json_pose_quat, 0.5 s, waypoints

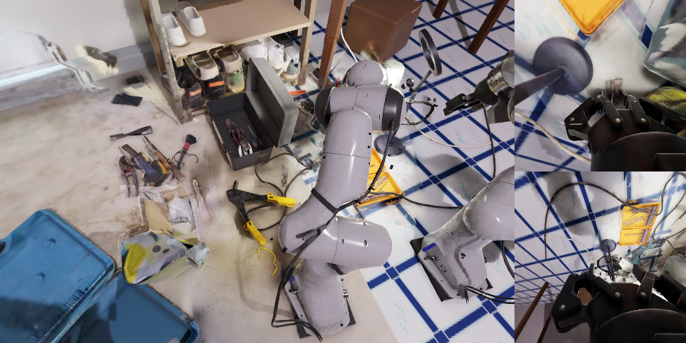R 305 -292 358, 37 -2 -93, 6 100 0, 88. L 583 -218 22, 8 -5 -100, 61 79 1, 37. Camera -261 474 1056, 57 -13 -81, -23 -97 0
{"right": {"position": [0.305, -0.292, 0.358], "rotation": [0.188, 0.028, 0.982, -0.005], "gripper": 0.088}, "left": {"position": [0.583, -0.218, 0.022], "rotation": [0.045, 0.324, 0.945, -0.010], "gripper": 0.037}}

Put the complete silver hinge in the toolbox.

{"right": {"position": [0.305, -0.292, 0.359], "gripper": 0.089}, "left": {"position": [0.540, -0.142, 0.128], "rotation": [0.039, 0.326, 0.944, -0.013], "gripper": 0.000}}
